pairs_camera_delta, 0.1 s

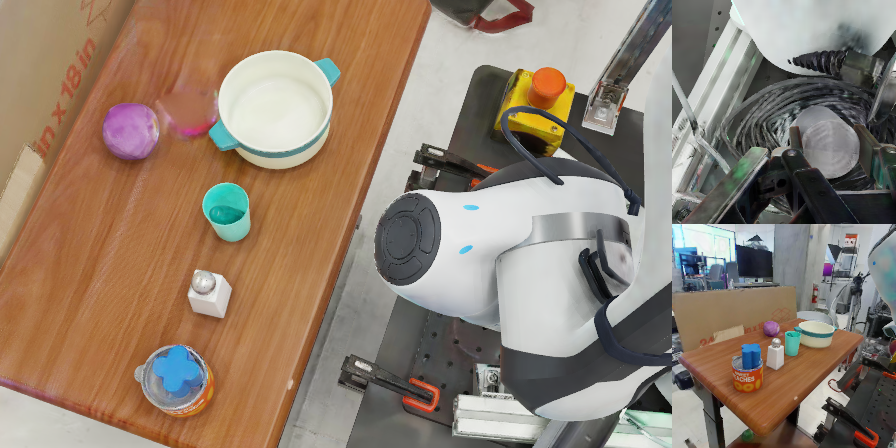R 263 94 864, 62 24 74, -25 96 -11, 43. Camera 870, 0 -34 -94

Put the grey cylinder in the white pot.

position x=-20 y=-10 z=-37 rotation rx=+0.0 ry=-1.0 rz=+0.4 grip=-41
